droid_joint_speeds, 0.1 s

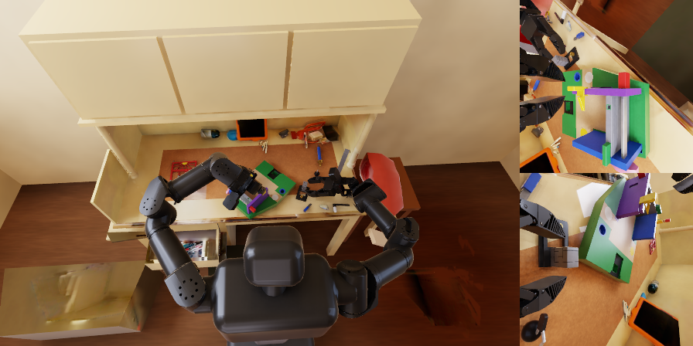R joints 131 -122 -116 -75 -47 0 50, 545 -228 36, 33 81 -49, 93 -37 0, 56. L joints -94 34 -78 -98 -50 -66 -46, 468 15 180, 34 -35 -87, 72 69 1, 21. Camera -165 36 1249, 55 -2 -83, -5 -100 -1

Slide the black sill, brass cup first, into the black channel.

[-0.01, 0.00, 0.00, 0.00, 0.00, 0.01, 0.00, 0.45, 0.00, 0.00, 0.00, 0.00, 0.00, 0.00, 0.00, 0.76]
